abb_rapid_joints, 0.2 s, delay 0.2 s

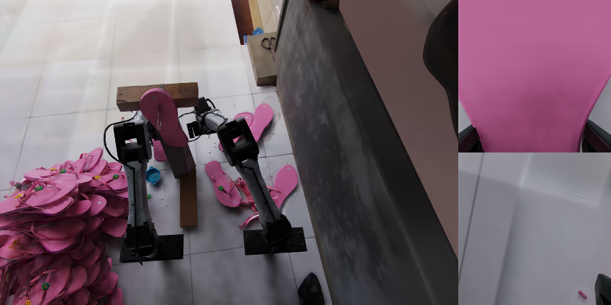R joints 25 153 113 -25 -6 11, 523 48 90, 34 26 -91, 28 -94 -17, 97. L joints 5 163 129 -58 1 -6, 497 251 52, -4 -2 -100, 19 -98 1, 72. Camera -112 -48 1089, 46 -3 -89, -6 -100 0
T_ROB_R: MoveAbsJ [24.5,153.4,113.4,-25.3,-5.7,11.0], vmax, fine, tool0;
T_ROB_R: g_MoveTo 97.3;
T_ROB_L: MoveAbsJ [4.9,162.9,128.9,-58.4,0.9,-5.7], vmax, fine, tool0;
T_ROB_L: g_MoveTo 71.7;

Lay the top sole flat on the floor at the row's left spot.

T_ROB_R: MoveAbsJ [22.3,150.1,108.3,-28.2,4.6,28.2], vmax, fine, tool0;
T_ROB_R: g_MoveTo 98.2;
T_ROB_L: MoveAbsJ [4.8,168.6,132.3,-54.7,0.4,-0.5], vmax, fine, tool0;
T_ROB_L: g_MoveTo 39.7;
